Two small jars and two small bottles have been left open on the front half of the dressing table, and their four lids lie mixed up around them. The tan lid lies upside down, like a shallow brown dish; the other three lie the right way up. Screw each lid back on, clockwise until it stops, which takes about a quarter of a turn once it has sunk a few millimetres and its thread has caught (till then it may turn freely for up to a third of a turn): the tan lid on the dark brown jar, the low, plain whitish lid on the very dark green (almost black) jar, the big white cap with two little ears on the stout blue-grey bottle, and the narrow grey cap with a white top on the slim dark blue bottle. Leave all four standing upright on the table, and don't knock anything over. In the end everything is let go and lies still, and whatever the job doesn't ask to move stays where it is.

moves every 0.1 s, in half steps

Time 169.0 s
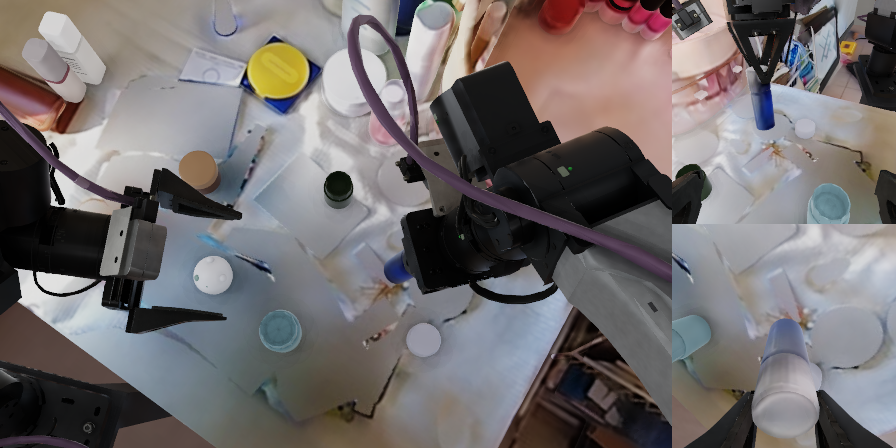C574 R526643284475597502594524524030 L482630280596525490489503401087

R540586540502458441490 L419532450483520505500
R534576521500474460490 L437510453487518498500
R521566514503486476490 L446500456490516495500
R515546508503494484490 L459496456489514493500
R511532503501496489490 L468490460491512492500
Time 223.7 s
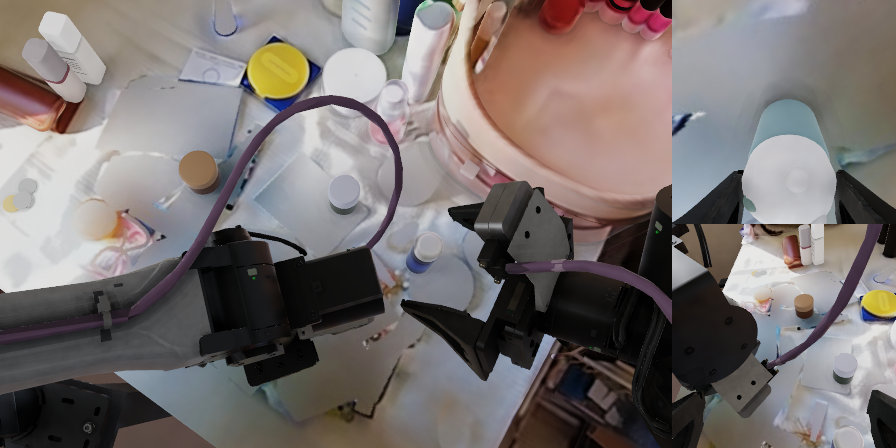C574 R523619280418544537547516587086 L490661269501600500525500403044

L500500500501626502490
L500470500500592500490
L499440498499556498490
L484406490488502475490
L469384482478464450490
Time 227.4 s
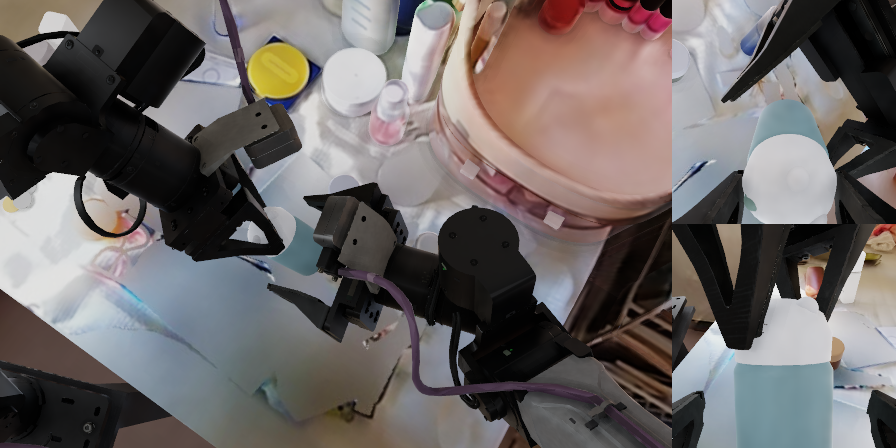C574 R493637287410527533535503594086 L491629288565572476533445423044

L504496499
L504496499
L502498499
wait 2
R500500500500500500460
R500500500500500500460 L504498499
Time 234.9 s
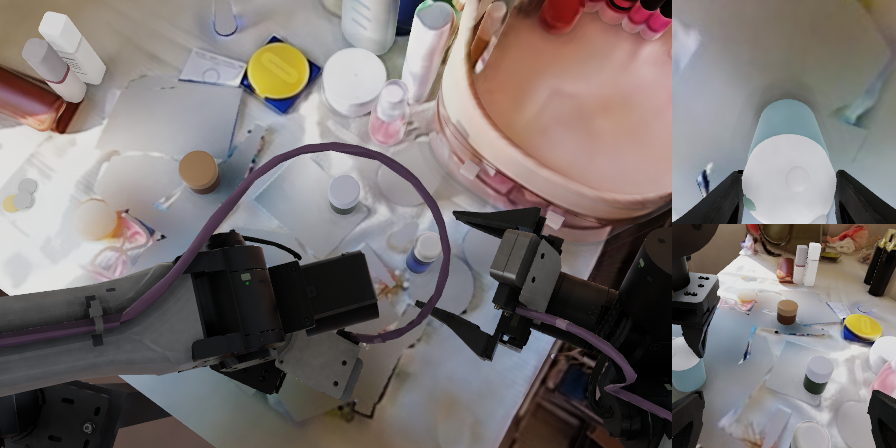C574 R528636283412525541540492591087 L489661266502600496461497408044

R501502497 L488514516510496505490
L489514518510496505490
L489514518510496505490
L488514516508496506490
L488514516508496506490
L488516516510496505490
L489514518510496505490
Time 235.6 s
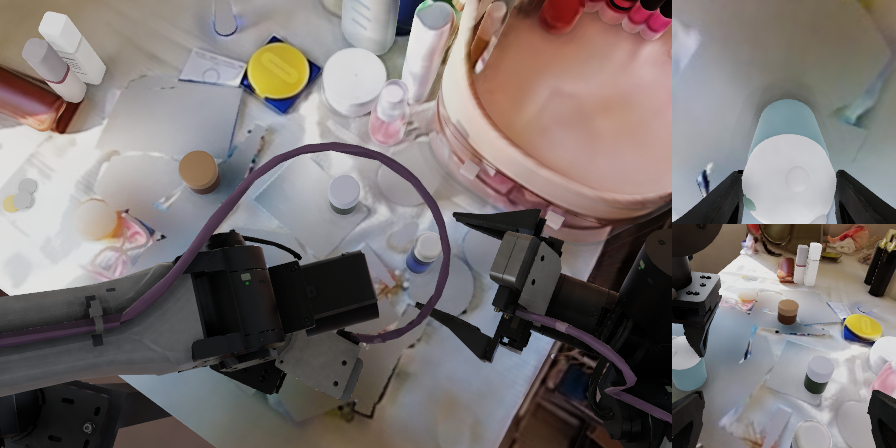C574 R528636283412525541540491591087 L489661266502600496461497408044

L488516516510496505490
L488514516508496506490
L488514516508496506490
L488514516510496505490
L489514518510496505490
L489516518510496505490
L488516516508496506490
L488514516508496506531
L488514516510496505531
L488514516511496507528
L481516514509496510500
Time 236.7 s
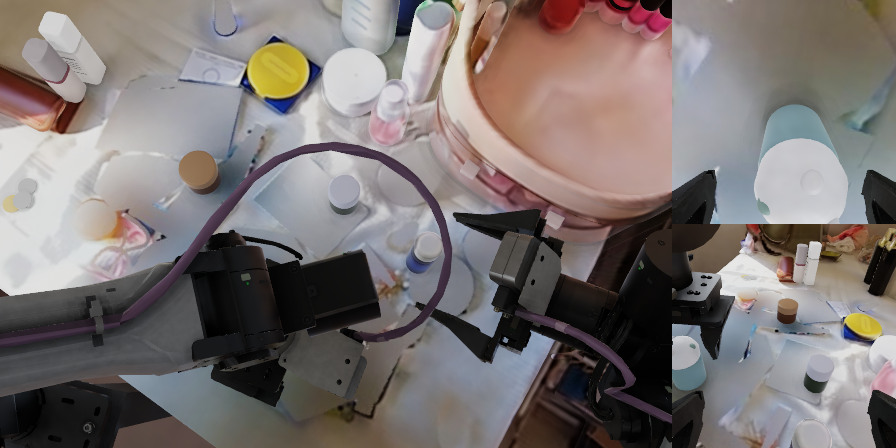C574 R528637283412525541540491591087 L491661266504600498461499408074

L478514515507496510500
L478514515507494510500
L477514514507496510500
L476492512506496513500
L475470512506496513500
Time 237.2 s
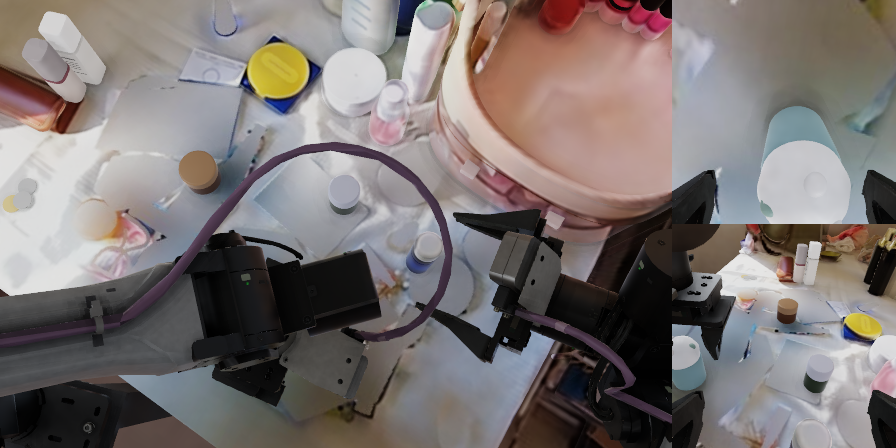C574 R528637283412525541540491591087 L491661267504600498461500408074

L469430510507496510500
L464398507507496508500
L439384500507496508500
L417388495507496510500
L407418492505496515500
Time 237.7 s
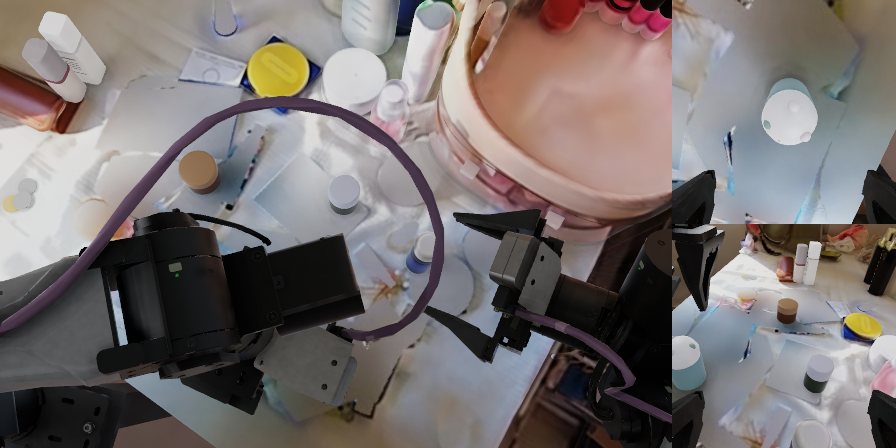C574 R528637283412525541540491591087 L487642265508600499461502408074

L414442494505496517500
L437470501505496517500
L456486506505496515500
L469494510506496513500
L478494511507496510500
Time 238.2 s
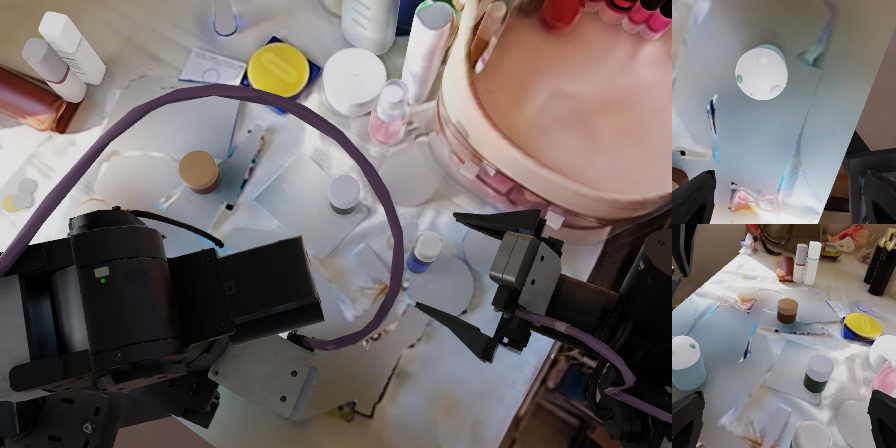C574 R528637283412525541540491591087 L480637263503600498461499408074

L483494512507496508500
L483494514509496508500
L483494514509496508500
L483494514509496508500
L483494514509496508500
L483494514508496506500
L484496516508496506500
L483496514508496506500
L485496513508496506500
L485496513508496506500
L485496513508496506500
L485496513508496506500
L485496513508496506500
L485496511506496506500
L488496508506496505500
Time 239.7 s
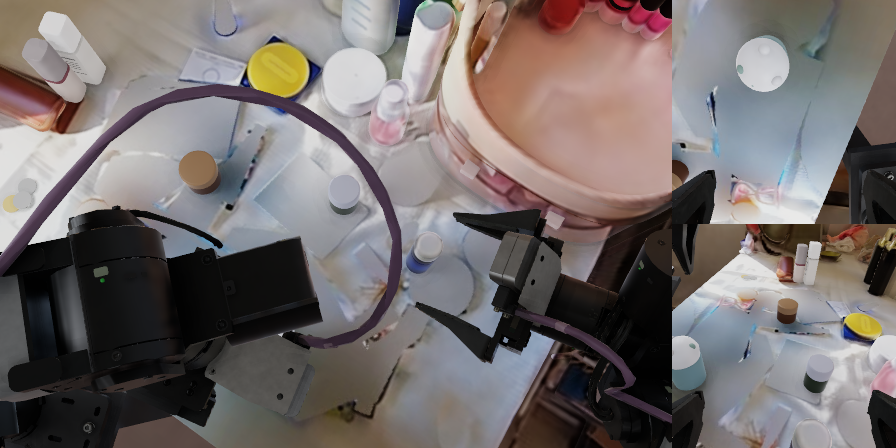C574 R528637283412525541540491591087 L479637264501600499462500407074

L494494506
L495494504
L497496503
L497496503
L499496503
L499496503
L499496503
L499496503
L499496503
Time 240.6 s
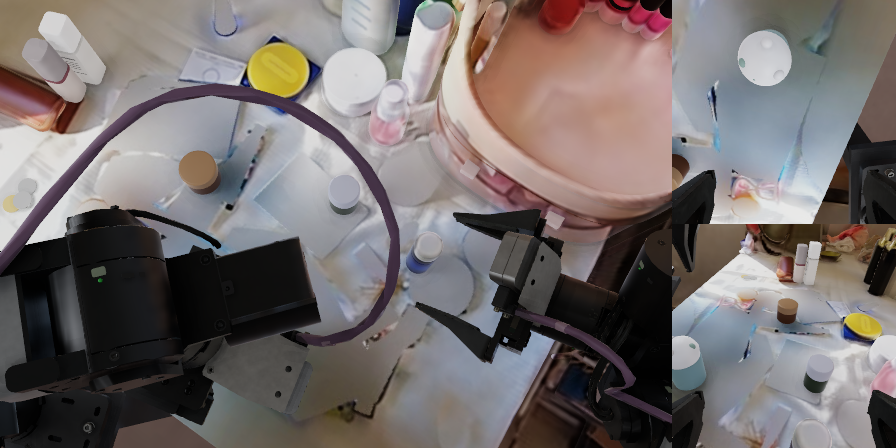C574 R528637283412525541540491591087 L478637265500600501463501407074

hold
hold
hold
hold
hold
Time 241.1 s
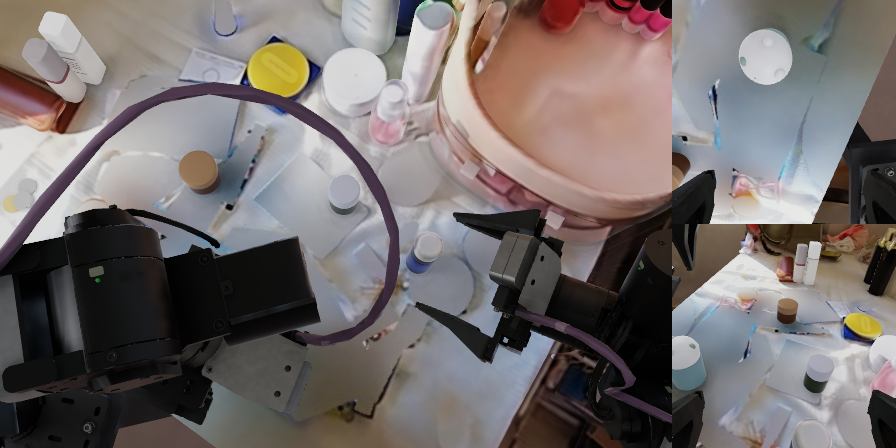C574 R528637283412525541540491591087 L478636265500600501463501407074

hold
hold
hold
hold
hold
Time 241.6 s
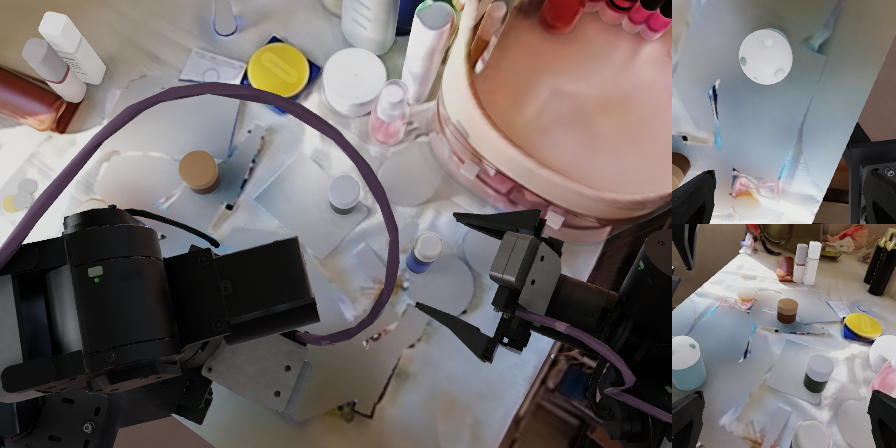C574 R528637283412525541540491591087 L478636265500600501463501407074

done
